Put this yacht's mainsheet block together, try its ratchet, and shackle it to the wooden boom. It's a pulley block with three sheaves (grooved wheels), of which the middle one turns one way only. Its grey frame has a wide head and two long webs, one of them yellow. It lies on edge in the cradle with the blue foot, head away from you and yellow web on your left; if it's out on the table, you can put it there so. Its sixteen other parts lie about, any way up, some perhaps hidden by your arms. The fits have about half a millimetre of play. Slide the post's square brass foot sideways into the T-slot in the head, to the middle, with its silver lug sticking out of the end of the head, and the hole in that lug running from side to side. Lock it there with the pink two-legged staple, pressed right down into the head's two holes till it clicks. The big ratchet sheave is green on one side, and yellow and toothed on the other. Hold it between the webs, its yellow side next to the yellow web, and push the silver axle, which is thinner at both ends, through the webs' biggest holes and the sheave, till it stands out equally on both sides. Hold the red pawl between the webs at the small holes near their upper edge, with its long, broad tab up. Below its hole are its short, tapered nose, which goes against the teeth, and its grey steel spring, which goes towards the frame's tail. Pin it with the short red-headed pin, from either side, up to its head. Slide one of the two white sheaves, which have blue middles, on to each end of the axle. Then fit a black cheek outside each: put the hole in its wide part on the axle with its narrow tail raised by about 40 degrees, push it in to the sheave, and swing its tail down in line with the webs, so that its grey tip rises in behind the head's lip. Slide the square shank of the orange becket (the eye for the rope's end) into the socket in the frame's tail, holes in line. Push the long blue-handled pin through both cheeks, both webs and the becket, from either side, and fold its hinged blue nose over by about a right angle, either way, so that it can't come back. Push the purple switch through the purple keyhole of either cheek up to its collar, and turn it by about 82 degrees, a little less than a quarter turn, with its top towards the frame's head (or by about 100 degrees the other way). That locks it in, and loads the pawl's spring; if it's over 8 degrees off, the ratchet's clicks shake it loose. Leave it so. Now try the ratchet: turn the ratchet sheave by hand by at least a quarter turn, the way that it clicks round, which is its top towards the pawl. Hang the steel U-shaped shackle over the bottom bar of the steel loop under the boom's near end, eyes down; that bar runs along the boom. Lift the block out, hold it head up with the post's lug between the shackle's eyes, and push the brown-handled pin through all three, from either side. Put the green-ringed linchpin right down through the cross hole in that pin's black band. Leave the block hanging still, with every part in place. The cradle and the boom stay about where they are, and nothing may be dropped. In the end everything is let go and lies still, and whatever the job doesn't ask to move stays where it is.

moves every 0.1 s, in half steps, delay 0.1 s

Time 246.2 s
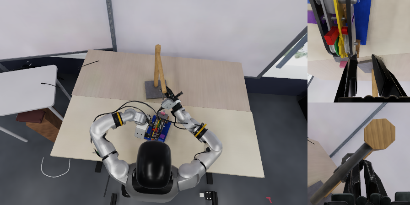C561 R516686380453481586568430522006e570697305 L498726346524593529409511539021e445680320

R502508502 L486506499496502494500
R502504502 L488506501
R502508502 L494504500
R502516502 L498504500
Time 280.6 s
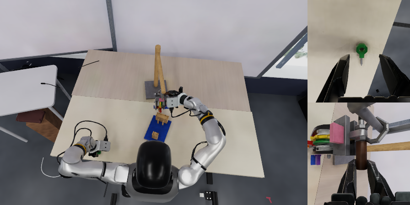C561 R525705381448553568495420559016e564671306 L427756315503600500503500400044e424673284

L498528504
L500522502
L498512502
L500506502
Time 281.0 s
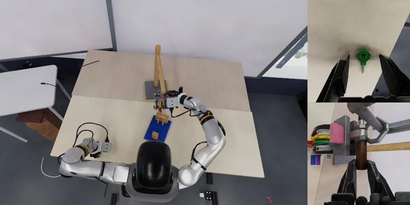C561 R525705381448553568495420559016e564671306 L426760315501600501503501400044e423678285

L502502502500500500464
L504502502500500500464
L506502502502502498478
L506502502502502498490
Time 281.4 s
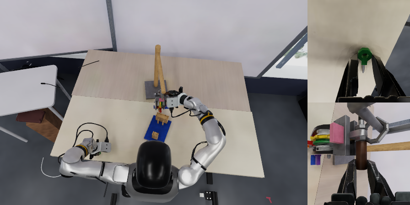C561 R525705381448553568495420559016e564671306 L426761315500600500504500400019e423678285

L506502502502502498490
L506502502500502498490
L504488502
L504474502
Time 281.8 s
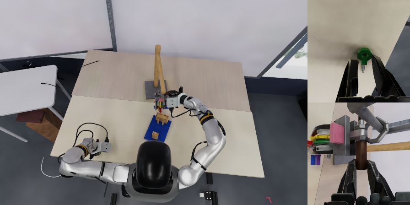C561 R525705381448553568495420559016e564671306 L426760315500600501503501400019e423678285

L504450502
L504434502
L508452501
L510478499
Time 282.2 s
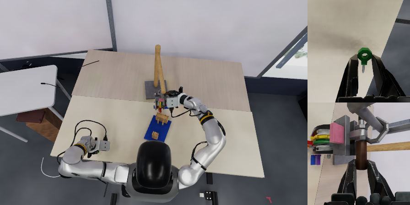C561 R525705381448553568495420559016e564671306 L425752315499600501503501400019e425672284

L508496499
L502496502
L500496502
L500496502
hold
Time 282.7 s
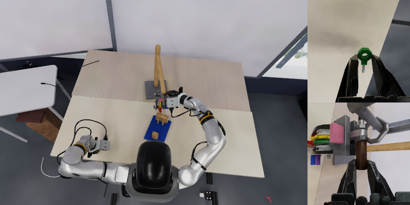C561 R525705381448553568495420559016e564671306 L426751315501600501502501400019e426670283

hold
hold
hold
L521484517505498490490
L545468533510496477490
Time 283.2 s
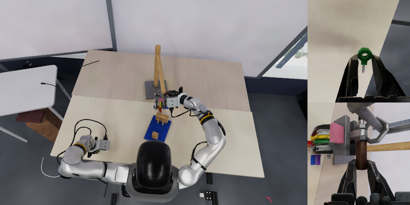C561 R525705381448553568495420559016e564671306 L427751315502600501503501400019e426670283

L578446554517492461490
L597432569520488448490
L608422578522488442490
L612420580522488440490
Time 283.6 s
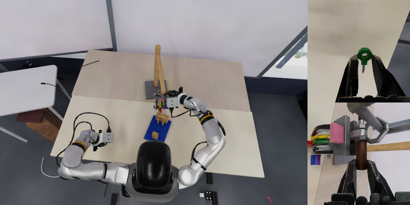C561 R525705381448553568495420559016e564671306 L440741325524596512509510401019e426670282

L614418580522488440490
L612416582522486440490
L610414582522486440490
L608414582524486440490
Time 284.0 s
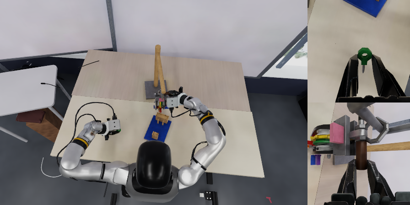C561 R525705381448553568495420559016e564671306 L460727339556579526520517404019e424675285

L606412583524486442490
L604412583524486442490
L604410585524486444490
L600410585524486444490
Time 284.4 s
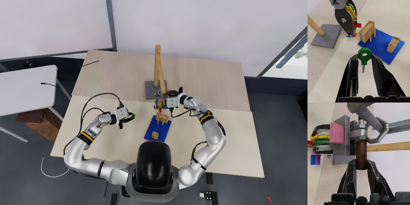C561 R525705381448553568495420559016e564671306 L480712353577550540534520408019e423687294

L600410583524486444490
L596410581524486444490
L583418572522486450490
L571426565521488456490
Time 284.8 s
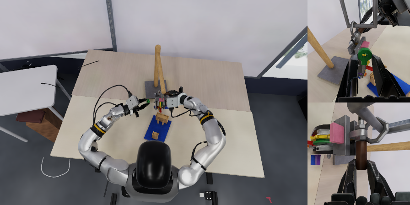C561 R525705381448553568495420559016e564671306 L499698367586516549547516413019e431698308

L552444550518490469490
L541456539516492475490
L524476522513494485490
L515488511509498491490
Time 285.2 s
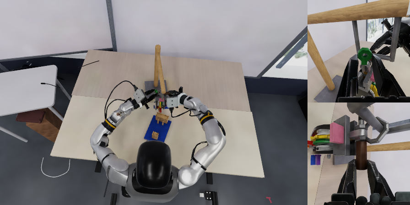C561 R525705381448553568495420559016e564671306 L508692376583496555555512418019e440704316

L508488503508500497490
L508490499
L508488495
L510484493506502498490
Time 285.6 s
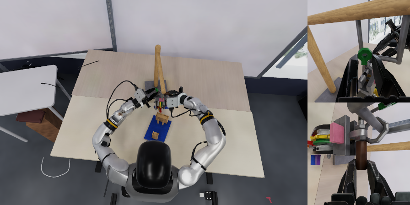C561 R525705381448553568495420559016e564671306 L508692378582494557557513419019e441705317

L510486493504502498490
L510484493504504498490
L508486493
L504488496
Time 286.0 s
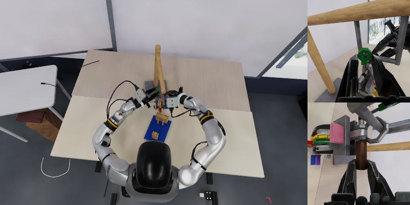C561 R525705381448553568495420559016e564671306 L509692377583494556556513418019e442705317

L502492498
L502494498
L502496500
hold
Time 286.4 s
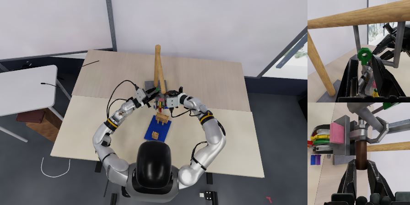C561 R525705381448553568495420559016e564671306 L509691377583492555556514418019e442705317

hold
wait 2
L498506502500498498490
L496512502
L496512502502496498490
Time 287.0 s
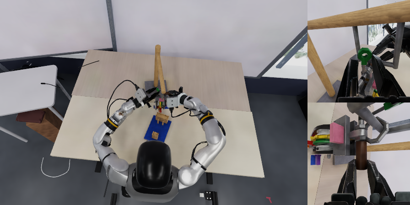C561 R525705381448553568495420559016e564671306 L510691377583492555556514418019e442705317

L496512502
L498510502
L500510500
L500508500
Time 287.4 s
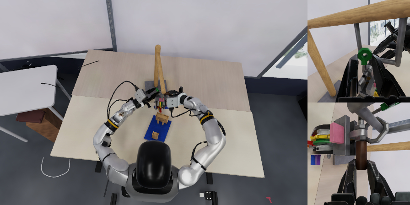C561 R525705381448553568495420559016e564671306 L509692377582491556557514419019e442706317

L500510500
L500508500
L500508500
L500506500
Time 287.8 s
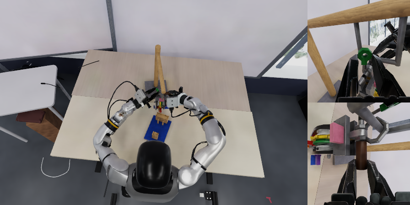C561 R525705381448553568495420559016e564671306 L509692377582491556557514419019e442707317

L500504500
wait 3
L500502500498502500490
L500504500
hold
